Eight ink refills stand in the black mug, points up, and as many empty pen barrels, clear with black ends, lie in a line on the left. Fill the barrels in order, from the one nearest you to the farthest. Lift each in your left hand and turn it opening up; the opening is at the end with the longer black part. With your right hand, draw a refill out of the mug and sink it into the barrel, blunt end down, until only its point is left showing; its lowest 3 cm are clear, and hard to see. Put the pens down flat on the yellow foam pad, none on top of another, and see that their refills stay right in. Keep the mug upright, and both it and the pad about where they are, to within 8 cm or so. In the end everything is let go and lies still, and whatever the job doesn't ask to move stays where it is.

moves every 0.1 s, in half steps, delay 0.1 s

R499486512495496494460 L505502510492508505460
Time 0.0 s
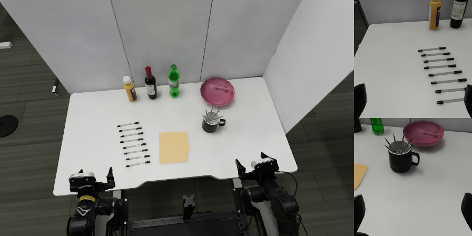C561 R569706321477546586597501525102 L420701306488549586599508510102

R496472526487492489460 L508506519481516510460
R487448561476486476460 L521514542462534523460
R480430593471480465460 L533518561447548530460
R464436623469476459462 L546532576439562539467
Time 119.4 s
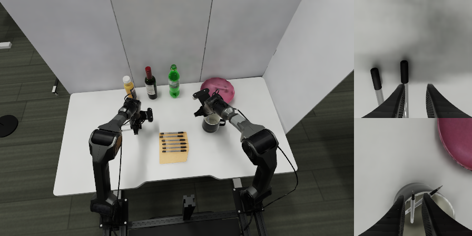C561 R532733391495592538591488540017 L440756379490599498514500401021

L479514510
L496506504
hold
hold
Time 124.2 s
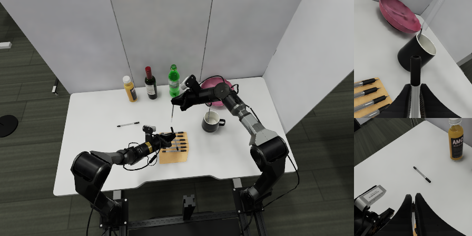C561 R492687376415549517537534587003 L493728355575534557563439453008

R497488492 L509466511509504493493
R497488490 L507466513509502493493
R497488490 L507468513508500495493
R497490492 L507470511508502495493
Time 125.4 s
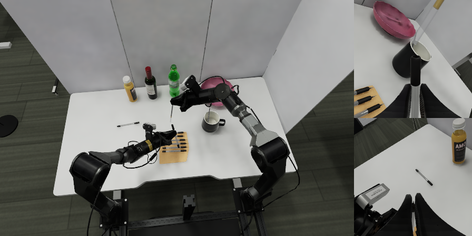C561 R491686375413547517535533588003 L494724357576530557561439450008

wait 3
L496500502
L494498501
L494498501
L494498501
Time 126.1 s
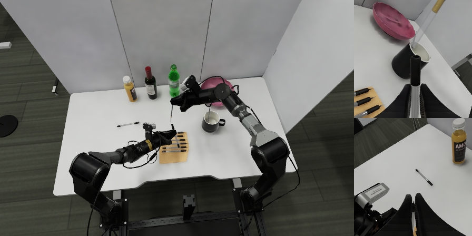C561 R491686375413547517535533588003 L494723357577529557561438450008

L494498503
L496496504
L496498504
L496498504
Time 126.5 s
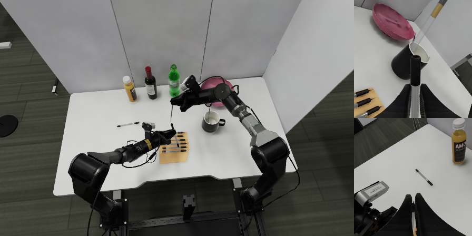C561 R491686375413547517535533588003 L494722357577529557560438450008

L496498506
L495498508
L493496507
L493496507
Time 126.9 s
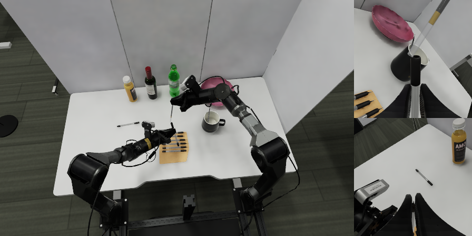C561 R491686375413547517535533588003 L493722358577529557560438450008

L493496507
L493496507
L493496507
L493496507
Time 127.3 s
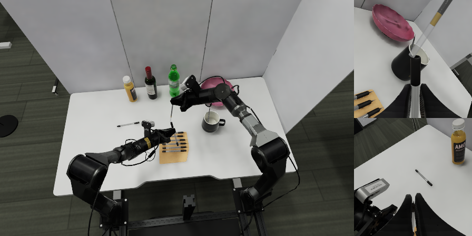C561 R491686375413547517535532588003 L493721358577530556560438450008

L495496508
L495496508
L495496508
L495496508
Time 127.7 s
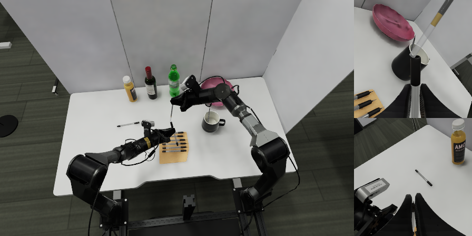C561 R491686375413547517535532588003 L493721358577530556561438450008

L496496506
L498496504
hold
hold
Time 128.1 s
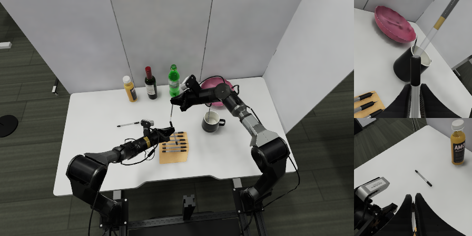C561 R491685375413547517535532588003 L492721359577530557561439450008

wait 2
L496504504513506511493
L489508509526510520493
L485510513536514529493
L485510517539514533493
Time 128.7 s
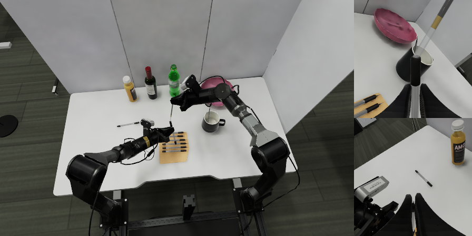C561 R491685375413547517535533588003 L491721360576531557563447444008

L485508517537514533493
L484508519537514533493
L485506517534512531493
L487506515532510529493
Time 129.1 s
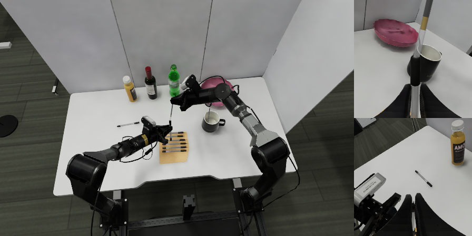C561 R491685375413547518535533588003 L489721363576531557564475427008

R498514498 L489510511518506520493
R497524494 L492512505509502513493
R495550486 L494514500500500506493
R492570479 L496512500
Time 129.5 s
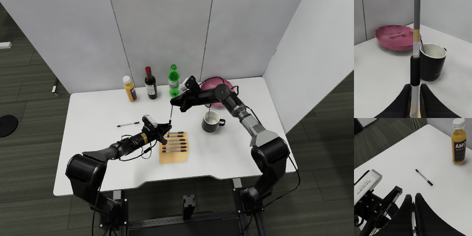C561 R491688374413547517535533588003 L488721364576532557563488423008

R490584475 L498512500
R490586473 L498510498
R492578475 L498510500
R494568479 L496510500
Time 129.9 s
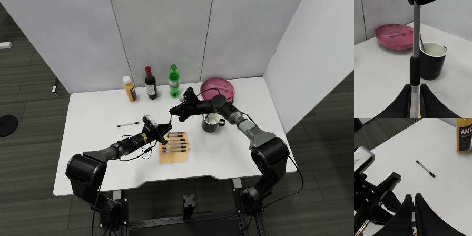C561 R489701370413547516535533588003 L489721363576532557563488423008

R495546490 L496508500
R499532492 L496506502
R499524494500500498515 L496504500
R500520496498500498515 L496504502
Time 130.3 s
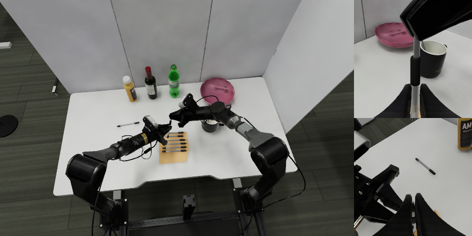C561 R489706368413546518535532588006 L489722363575533557563489423008

R504512496498500498511 L498502502
R508498501 L502504496
R526480504496508496500 L505510490503504510493
R542464503495516492500 L507514487505504516493
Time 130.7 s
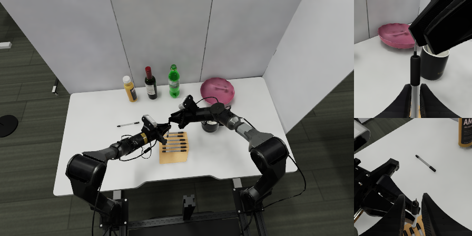C561 R489708368414547517535532588017 L488721364574533558565487425008

R573458514487534483500 L512532475506506545493
R594460526484550475500 L519548461510508567493
R616480548481568468500 L522564452506516591493
R629496565479578462500 L522570450503522603493
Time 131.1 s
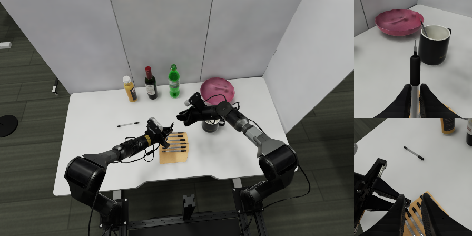C561 R501704368423559526553534578017 L490727360567548557563504423008

R638522578479586460500 L518572449493526606493
R642538584478590456500 L514574447487530609493
R634564581478588456500 L515582443469538606493
R626584581476586456500 L511588441455538601493
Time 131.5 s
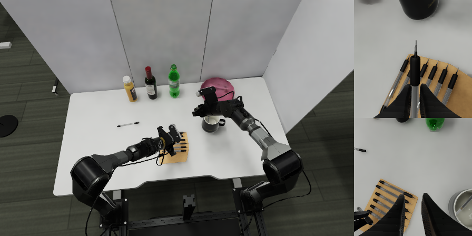C561 R522708379457578545588525541017 L494737353538579548541532415008

R599594568481570464500 L507588444447538586493
R574590556486556473500 L504588446440534573493
R541560538493532485500 L500574458452526552493
R520534526499516494500 L497560466463520537493
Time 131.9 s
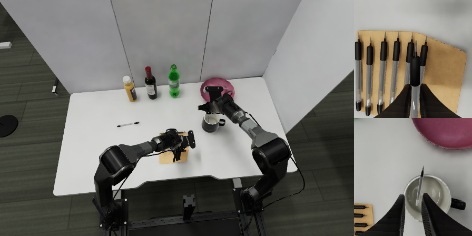C561 R537724388491590544600508504017 L497750347504598518512518402008

R509508517502506498500 L496534478478512520493
R503498514 L497516486489508511493
R501494512 L497504490495506508493
R501494512 L495500492498506506493
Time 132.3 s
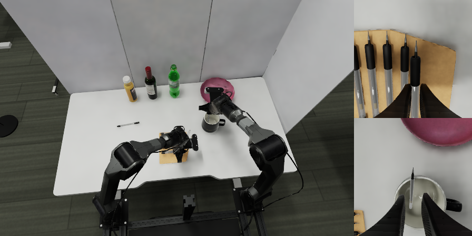C561 R539727389495590543600505500017 L497756344495600507507507400008

R499494512 L495500492498504506493
R499494512 L495500492498504506493
R499496510 L497500494498504504493
R499498508 L498502496
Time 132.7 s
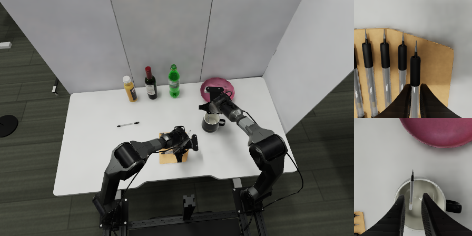C561 R539727390496590543600505500017 L497756343494600506506506400008

R500498506
hold
hold
hold
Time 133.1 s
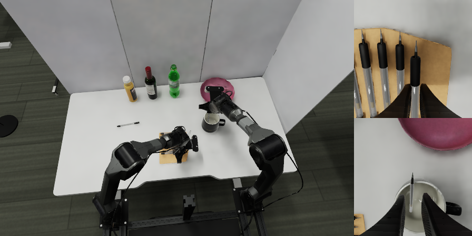C561 R539726391495590544600505500017 L497756343493600506505506400008

hold
L500510500
L500522500
L500530500
L500534500
L498528500
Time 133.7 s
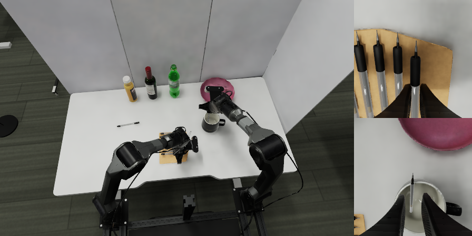C561 R539726391495590544600505500017 L497760343493600505504505400008

L498520500
L496512500502500500514
L496506500502500500506
R500506504498498502500 L496500500
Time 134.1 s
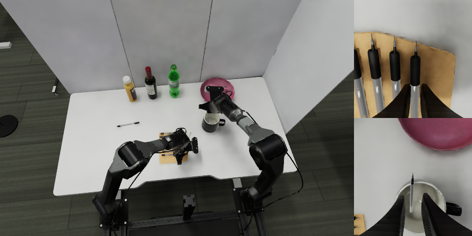C561 R539726391495590544600505500017 L497761343493600505504505400013

R499514508496498504500 L498494500
R499528516491496507500 L490476501
R496540522487494511500 L482460504
R494538520487494511500 L448450522500496500500
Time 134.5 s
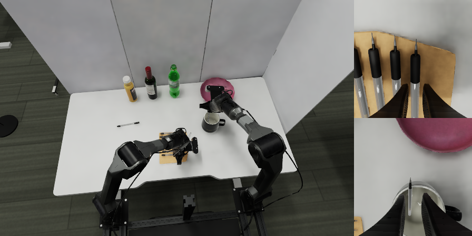C561 R540729393494591542600507500017 L497760343493600505504506400014

R493530515489494511500 L416450539500494500500
R493516507493496507500 L378464562498490500508
R494504501496496504500 L361478575498488500508
R494500500 L356490584498488500505
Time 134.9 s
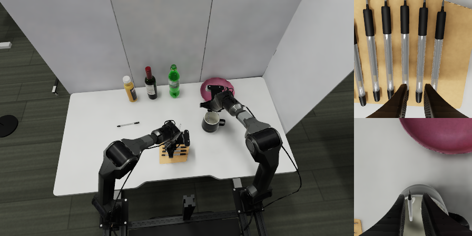C561 R540734396489592537599511502017 L484753350493600506506506400019

R494500498 L358496591498488500500
R497502494 L362502595498488498500
R497502492 L367504601500490498500
R497502494 L369510601498490498500
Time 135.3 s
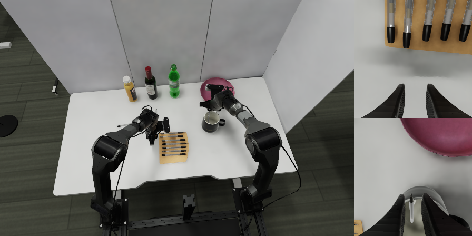C561 R539734396488592537599512503017 L458752368493600504514505401021

R499502494 L371516602498490498500
R500502496 L382524593498490498500
L395530586498492498500
L427528558498494498500
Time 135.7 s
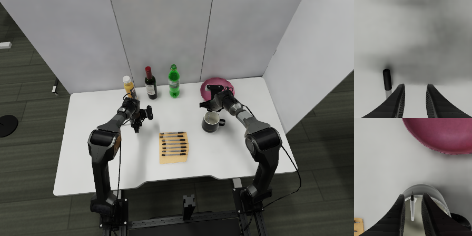C561 R539734396488593536599512503017 L441755383493600504518505402021

L455522536
L479512514
L492504505
L496500502
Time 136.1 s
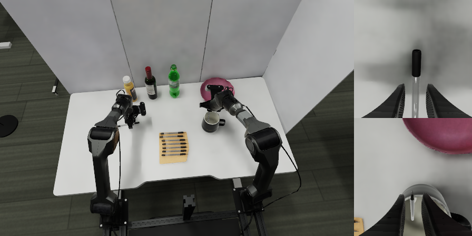C561 R539734395488593536599512503017 L433759389493600503520504402021

hold
hold
hold
hold
